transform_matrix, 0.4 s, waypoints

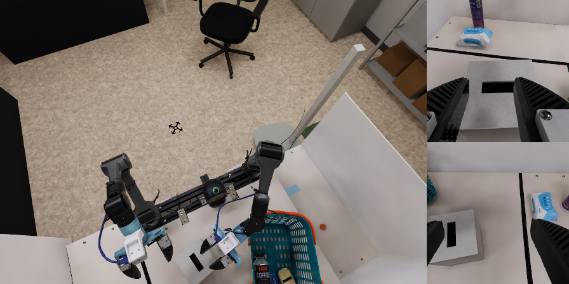R 210 -274 491, 78 4 -62, 4 -100 -1, 93. L 271 -106 363, 15 -89 -43, -99 -17 -1, 47. Camera 247 -72 1352, -38 18 -91, 43 90 0
right matrix: 0.623 0.040 0.781 0.210 0.018 -0.999 0.037 -0.274 0.782 -0.008 -0.623 0.491; gripper: 0.093
left matrix: 0.063 -0.986 0.153 0.271 -0.423 -0.165 -0.891 -0.106 0.904 -0.009 -0.428 0.363; gripper: 0.047

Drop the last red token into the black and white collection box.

right matrix: 0.622 0.040 0.782 0.210 0.019 -0.999 0.036 -0.274 0.783 -0.007 -0.623 0.491
left matrix: 0.175 -0.935 0.308 0.311 -0.437 -0.354 -0.827 -0.021 0.882 0.010 -0.471 0.399; gripper: 0.048
